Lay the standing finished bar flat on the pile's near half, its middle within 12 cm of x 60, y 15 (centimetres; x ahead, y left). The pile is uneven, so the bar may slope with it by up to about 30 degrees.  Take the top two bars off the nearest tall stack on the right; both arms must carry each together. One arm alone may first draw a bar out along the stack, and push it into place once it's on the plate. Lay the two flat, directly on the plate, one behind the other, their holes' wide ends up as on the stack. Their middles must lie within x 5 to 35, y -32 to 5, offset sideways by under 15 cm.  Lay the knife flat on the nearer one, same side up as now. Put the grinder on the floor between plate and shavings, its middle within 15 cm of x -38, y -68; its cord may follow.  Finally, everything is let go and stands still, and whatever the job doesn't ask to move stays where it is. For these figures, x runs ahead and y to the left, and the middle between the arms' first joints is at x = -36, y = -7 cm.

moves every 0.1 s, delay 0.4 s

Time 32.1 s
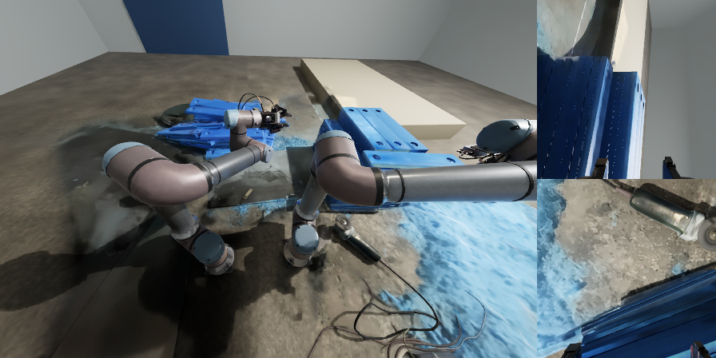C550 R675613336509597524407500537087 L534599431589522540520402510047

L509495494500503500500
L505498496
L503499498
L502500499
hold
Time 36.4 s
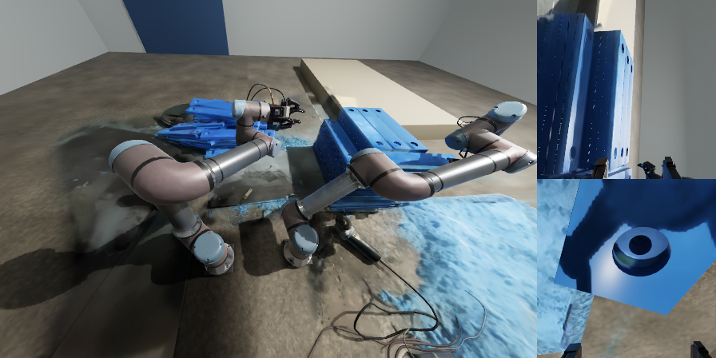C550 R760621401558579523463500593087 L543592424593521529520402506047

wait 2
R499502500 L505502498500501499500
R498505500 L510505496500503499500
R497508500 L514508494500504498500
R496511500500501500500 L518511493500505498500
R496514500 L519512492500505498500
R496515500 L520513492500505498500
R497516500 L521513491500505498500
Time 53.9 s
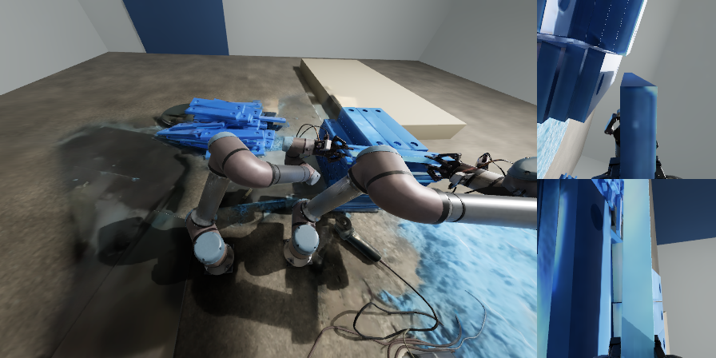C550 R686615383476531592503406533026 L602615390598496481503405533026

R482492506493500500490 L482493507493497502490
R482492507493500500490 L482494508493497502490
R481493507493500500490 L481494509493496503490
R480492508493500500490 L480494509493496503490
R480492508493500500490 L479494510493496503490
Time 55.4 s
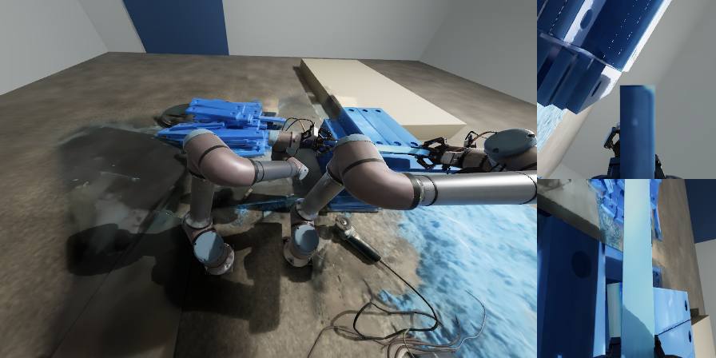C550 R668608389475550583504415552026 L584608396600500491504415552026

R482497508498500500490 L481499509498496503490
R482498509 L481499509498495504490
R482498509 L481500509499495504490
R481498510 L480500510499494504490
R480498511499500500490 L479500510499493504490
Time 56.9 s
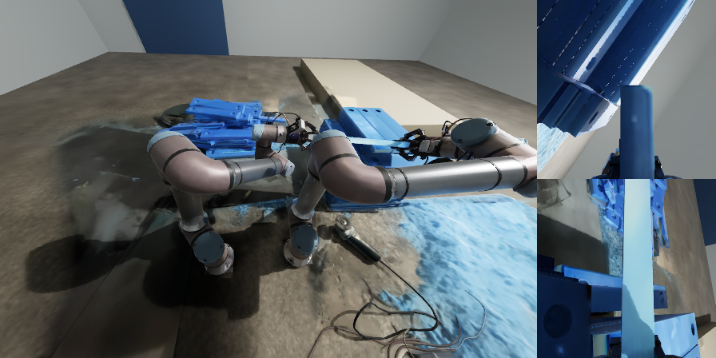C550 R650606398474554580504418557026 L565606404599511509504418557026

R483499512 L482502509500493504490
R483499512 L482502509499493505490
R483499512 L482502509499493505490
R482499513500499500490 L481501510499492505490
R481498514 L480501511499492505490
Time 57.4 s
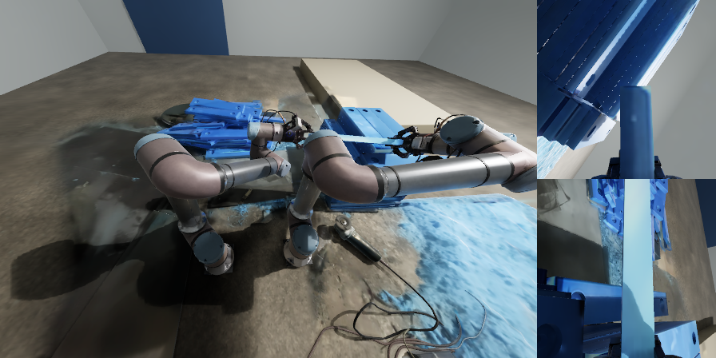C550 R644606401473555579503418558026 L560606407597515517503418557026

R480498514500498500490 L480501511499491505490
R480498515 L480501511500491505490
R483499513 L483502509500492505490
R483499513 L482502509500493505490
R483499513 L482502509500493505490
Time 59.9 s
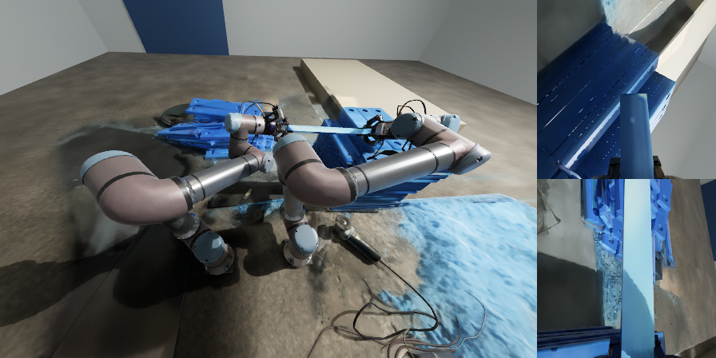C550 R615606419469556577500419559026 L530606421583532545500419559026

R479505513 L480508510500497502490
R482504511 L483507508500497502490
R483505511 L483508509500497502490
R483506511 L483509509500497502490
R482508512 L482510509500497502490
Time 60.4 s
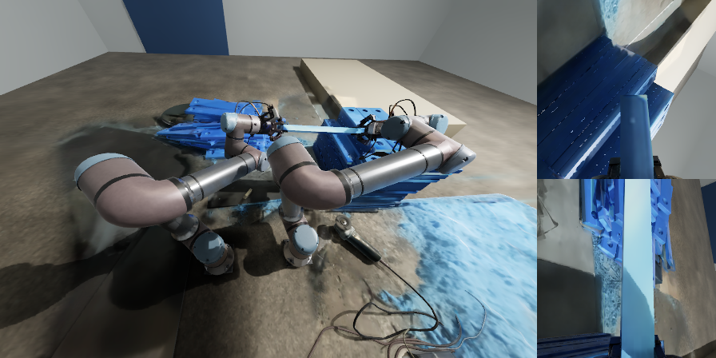C550 R610607423468556577500419559026 L525608424581534547499419559026

R481509512 L482511510500497502490
R480509513 L481511510500497502490
R480509513501499500490 L481512510500498502490
R480509513 L481512510499498502490
R483507511 L484511508
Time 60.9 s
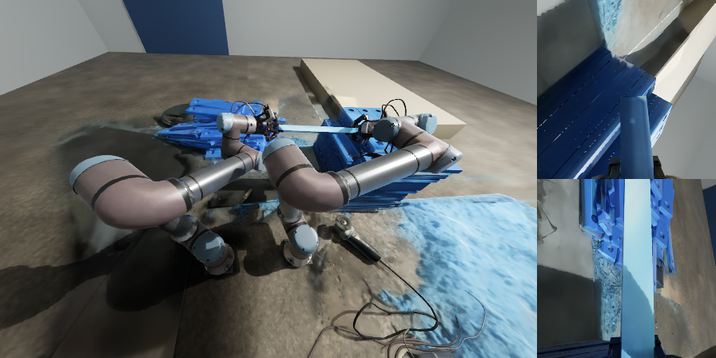C550 R604609426468556576499420559026 L519610426579535550499419559026

R484508510 L485512508499498501490
R484509510 L485513508499498501490
R483510511 L484514509500497501490
R482511512500499500490 L483514509500497502490
R481511512 L482515510500497502490
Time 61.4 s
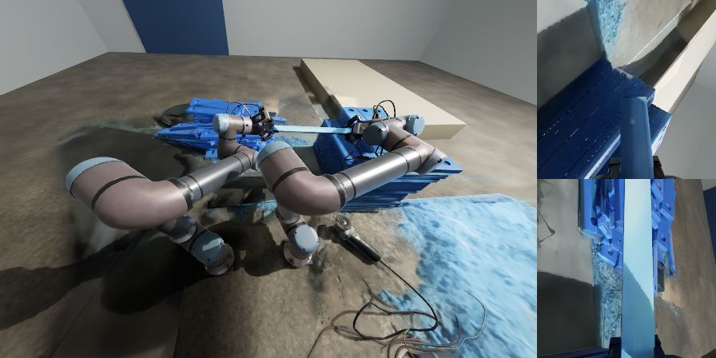C550 R599612429467556576499419559026 L513612429577536552499419559026

R481511512 L482515510500497502490
R481512512500498500490 L482515510
R484510510 L485513508
R484511510 L486514508500498501490
R485511510 L486514508
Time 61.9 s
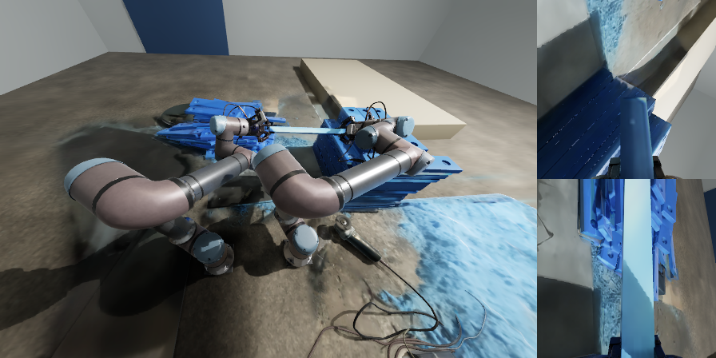C550 R593616433467556576498419559026 L508616432575537554498419559026

R484513510 L485515508500498501490
R483513510 L484516509
R483514510 L484517509500498502490
R482514511 L484517509
R482514511 L484517509499498502490
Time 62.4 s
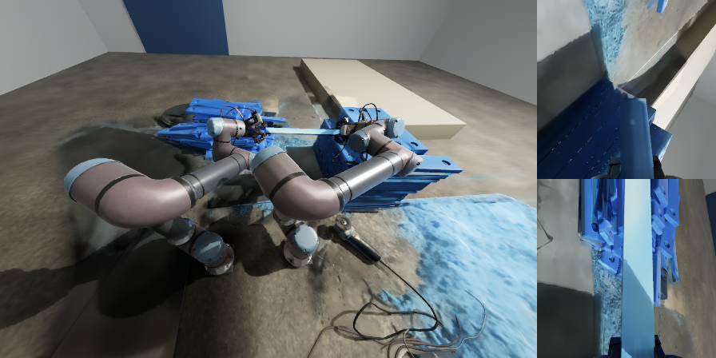C550 R589619435466556575498419559026 L503619434574538556497419558026

R485512509 L486515507
R485512509501499500490 L486515507499498501490
R485513509 L487516507
R485514510 L486517508500498501490
R484515510 L485518508
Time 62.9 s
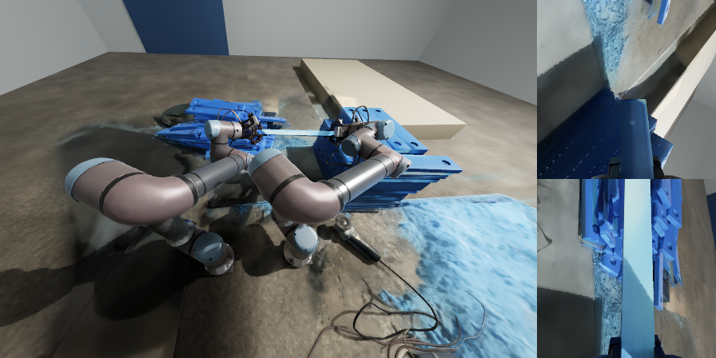C550 R583623438466556575498420559026 L498624436572539557497419559026

R484516511 L485518508500498501490
R483516511500499501490 L485518508
R483516511 L485519508500498501490
R486514509 L487516507
R486514509 L487517507499498501490
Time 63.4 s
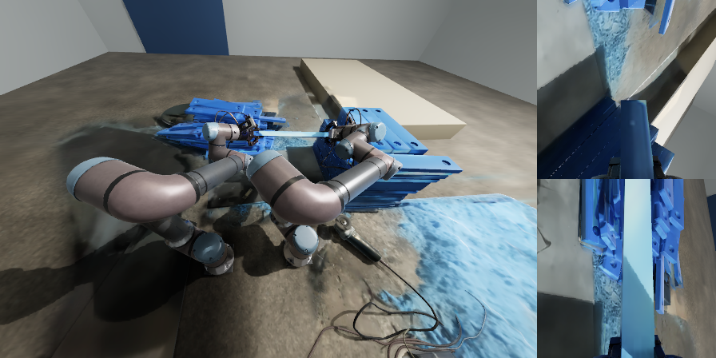C550 R579627441466556575497419559026 L493628439570540559497419558026

R486515509 L487517507
R485516509500499500490 L487518507499498501490
R485517510 L486519508
R484517510 L486520508
R484518510 L486520508500499501490
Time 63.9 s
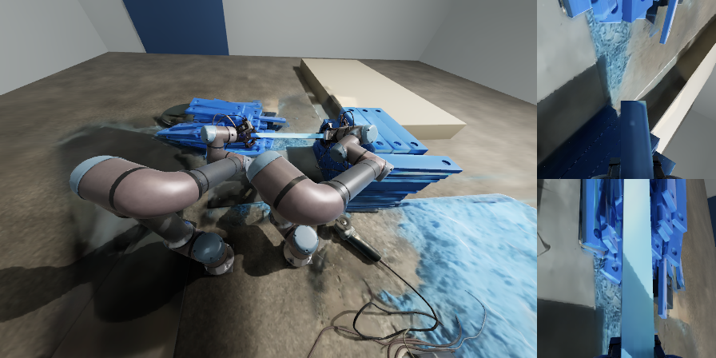C550 R575631443465556575497419559026 L489632440569540560496419558026

R484518510 L486520508500499502490
R486515509500499500490 L488517507
R486515509 L488517506
R486516509 L488517506500499501490
R486517509 L487518507
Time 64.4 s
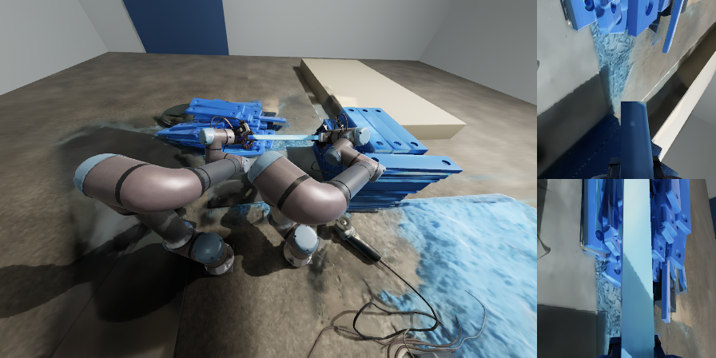C550 R570636446465556575497419559026 L485637443568541561496419559026

R485518509500498500490 L487519507500498501490
R485518509 L487520507
R485519509 L486520507
R484519509 L486520508
R487516508 L488518506
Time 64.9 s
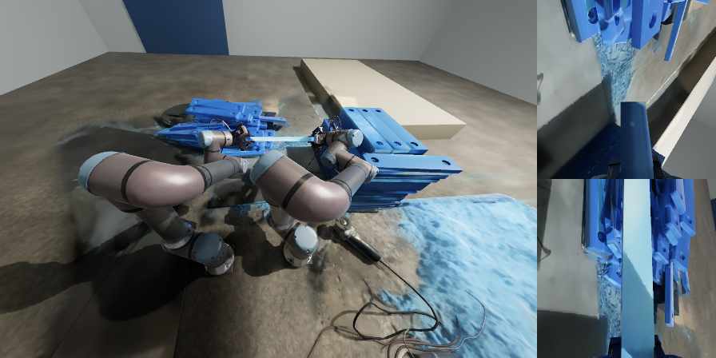C550 R566641449464556575496419559026 L480642445566542562496419559026

R487516508 L489518506500499501490
R487516508 L489518506
R486517508 L488519507
R485518509 L487520507499498501490
R485519509 L487521507
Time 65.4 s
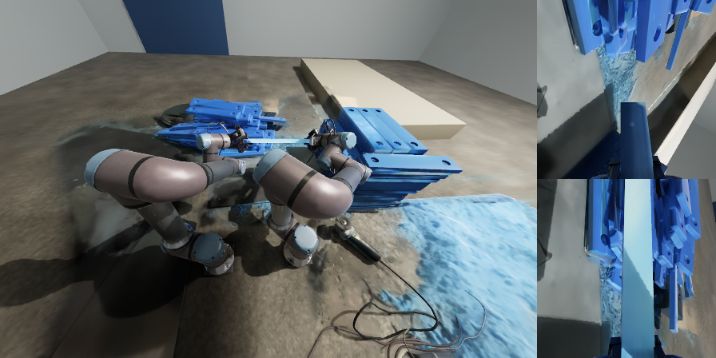C550 R562646451464556574496419559026 L476647447565542563496419558026

R485519509 L487521507
R485520509 L487522507
R487517508 L489519506
R487517508 L489519506
R487517508501499501490 L489519506500499501490
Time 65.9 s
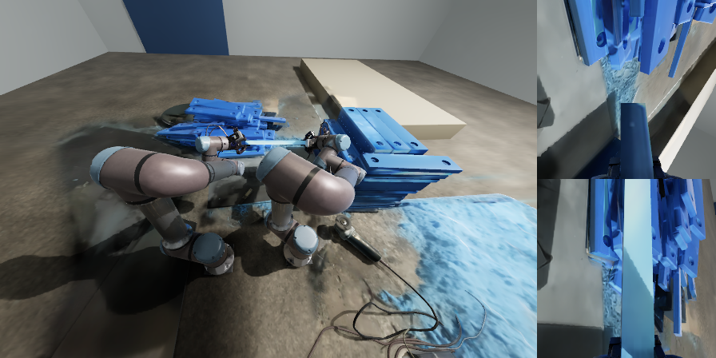C550 R558651453464556574496419559026 L472652449564543564495419558026

R486518508 L488520506
R486519508 L488521507
R485519508 L487522507
R485520508 L487522507
R485520508 L487522507500499500490
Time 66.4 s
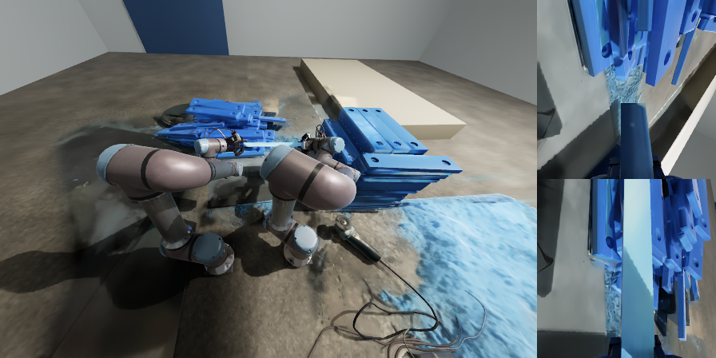C550 R554656455463556574496419559026 L469657450563543565495419559026

R488516507 L490518506
R488517507 L490518506
R488517507500499500490 L490518506
R487519508 L489519506500499501490
R486520508 L488520507
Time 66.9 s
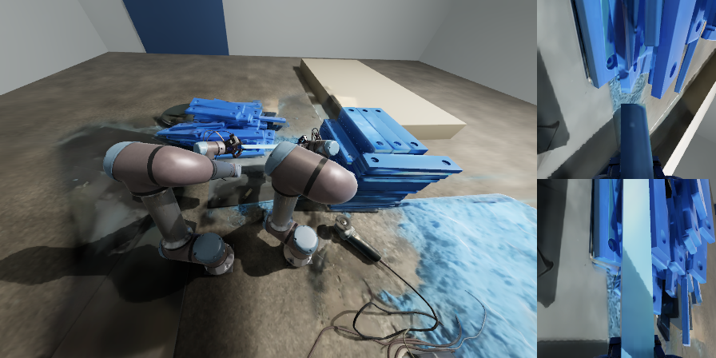C550 R550662457463556574496419558026 L465663452562543565495419558026

R486520508 L488521507
R485520508 L487521507
R485520508 L487521507
R487517507 L489518506
R488518507 L490518506
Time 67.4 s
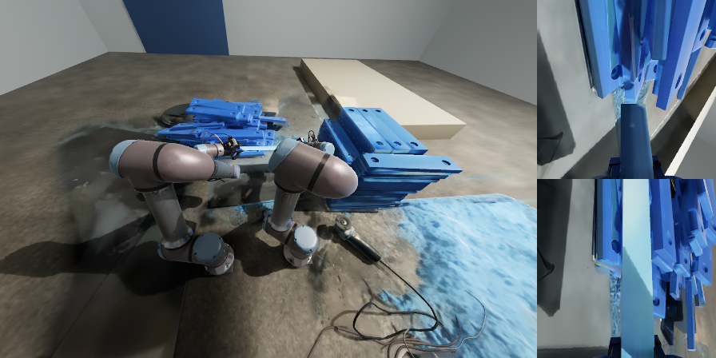C550 R547667459463556574495419558026 L461668454561544566495419558026

R488518507 L490519506499499500490
R487519507 L489520507
R487520507 L489521507
R486521507 L488521507
R486521507 L488521507
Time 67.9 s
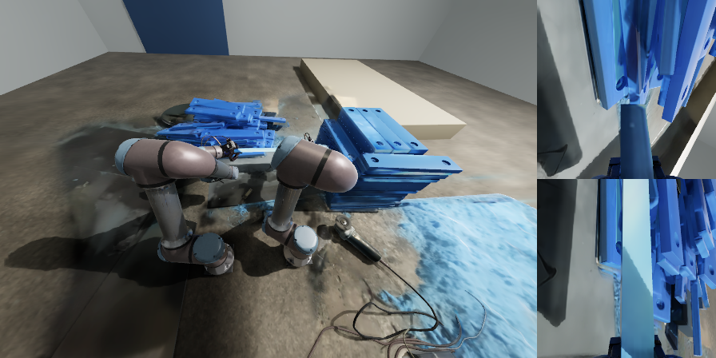C550 R543672462463556574495419558026 L457673456561544566495419558026

R486521507 L488522507
R488518506 L490518506
R488518506500499500490 L490519506
R488518506 L490519506
R487520507 L489520506
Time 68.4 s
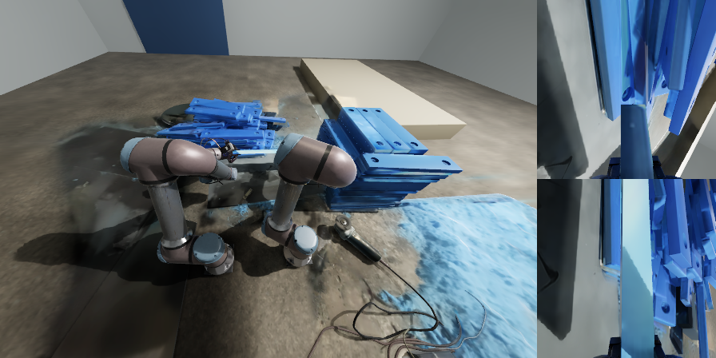C550 R539678464463556574495419558026 L454679458560544567494419559026

R486520507 L489521507
R486521507 L488521507500500501490
R486521508 L488521507
R486521508 L488521507
R488518507 L490518506
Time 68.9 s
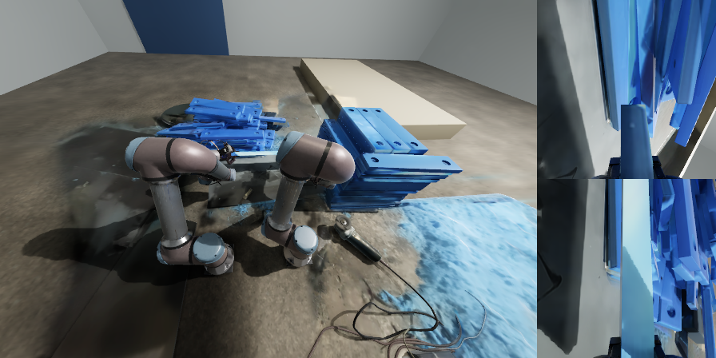C550 R536683465462556574495419559026 L450685459560544566494419559026

R489518506 L491519506
R489518506 L491520506
R489519506 L491521506
R488521506 L491522506
R488521507 L490523506
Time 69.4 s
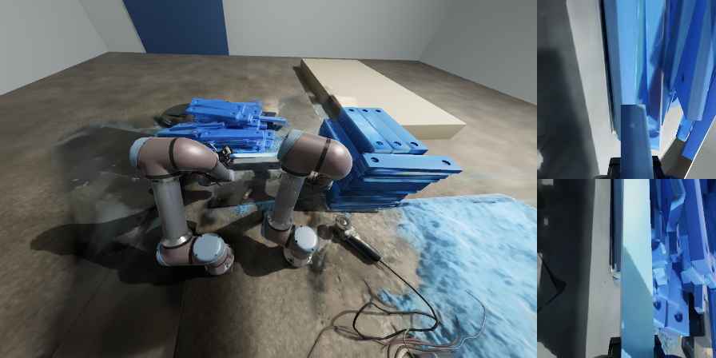C550 R532689467462556574495419559026 L447690461560545567495419559026

R488522507 L490523506
R488521506 L490523505
R490519506 L492520505
R491518505 L493519504
R492516505 L494518504
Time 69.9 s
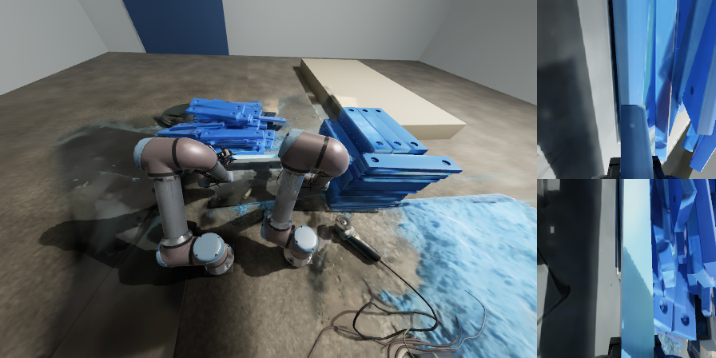C550 R529695469462556574495419559026 L444696463560545567495419559026

R492515504 L495517503
R493514504 L495516503
R493514504 L495515503
R494513503 L496514502
R494512503 L496513502
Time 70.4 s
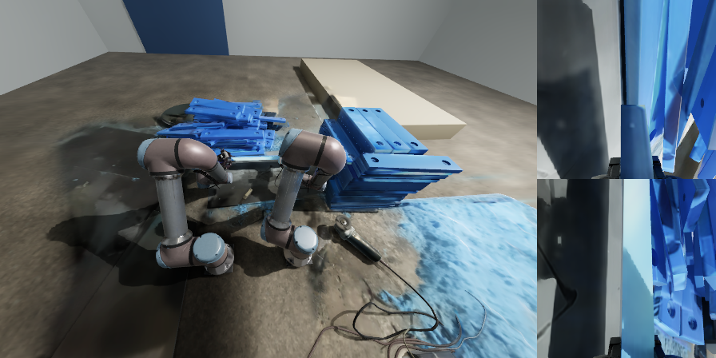C550 R527701470462556574495419559026 L441702464560545567495419559026

R495510503 L497512502
R495509503 L498511502
R496508503 L498510502
R496508502 L498509502
R496507502 L498509501
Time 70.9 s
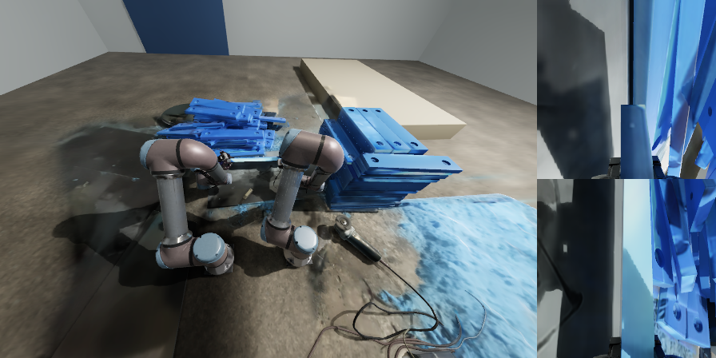C550 R525704471462556574495419559026 L439705465560545567495419559026

R496506502 L499508501
R497506502 L499507501
R497505502 L499507501
R497505502 L499507501
R497505502 L499506501
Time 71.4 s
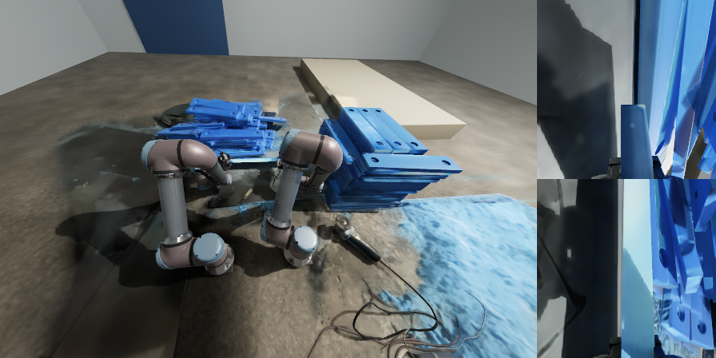C550 R524706471462556574495419559026 L438707465560545567495419559026

R497505501 L499506501
R497505501 L500506501
R497504501 L500506501
R497504502 L500506501
R497504502 L500506501
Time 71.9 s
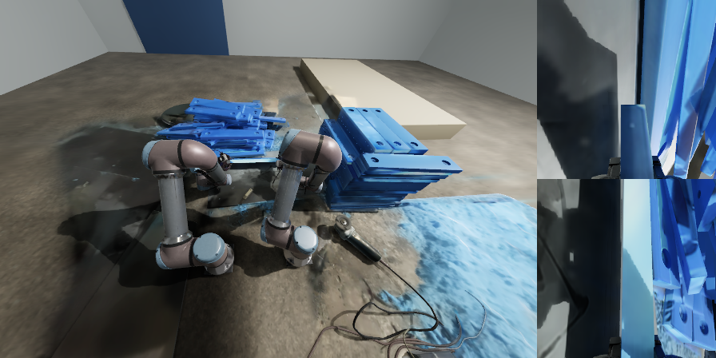C550 R524708472462556574495419559026 L438709466560545567495419559026

R497504502 L500506501
R497505501 L500506500
R498504501 L500505500
R498503501 L500504500
R498502501 L501503500
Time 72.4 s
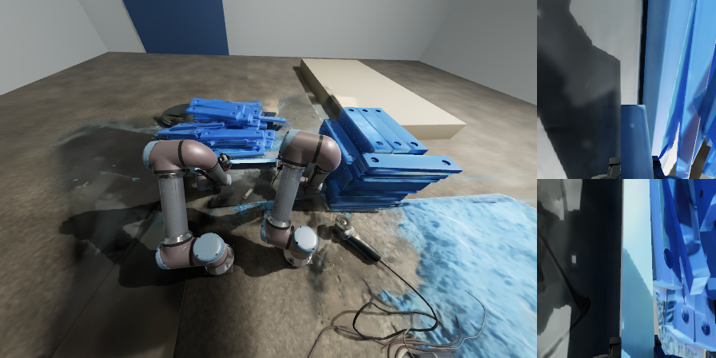C550 R523709472462556574495419559026 L437710466559545567495419559026

R498501501 L501503500
L501502500
L501502500
L501502500
L501502500
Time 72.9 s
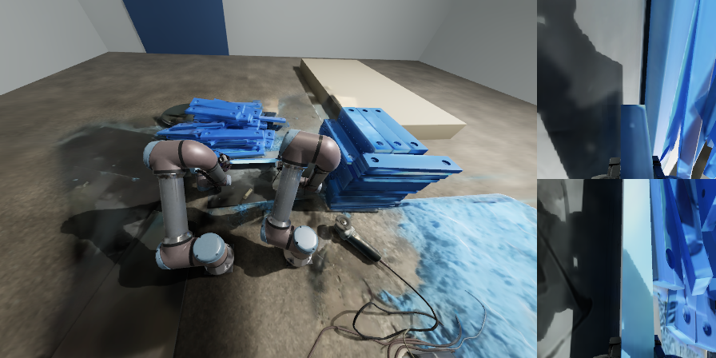C550 R523710472462556574495419559026 L437711466559545567495419559026

L501502500
R499500500500499500522 L501502500500500500522
R499500500500499500522 L501501500500500500522
R499500500500499500522 L501501500500500500522
R499500500500499500522 L501501500500500500522
R499500500500499500522 L501501500500500500521
R500500500500500500507 L501502500500500500506
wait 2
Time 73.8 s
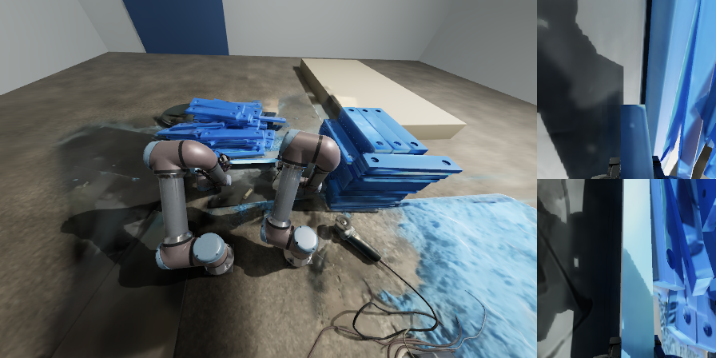C550 R523710472462556574495419559041 L437711466560545567495419559041

hold
hold
hold
hold
hold
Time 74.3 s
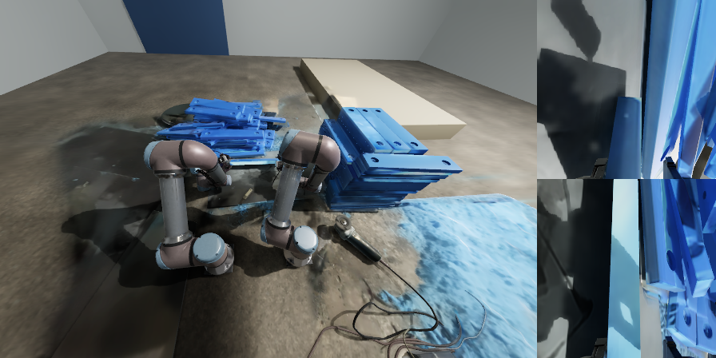C550 R522710472462556574495419559048 L437711466560545567495419559048

R500505499 L500503499
R500510498 L500507497
R500515497 L500510496
R500520496 L501512495
R500519491 L501512491
R500518486 L502511487
R500516485 L502509486
R501509482498500500500 L503504483
R501504480 L503499481498500500500
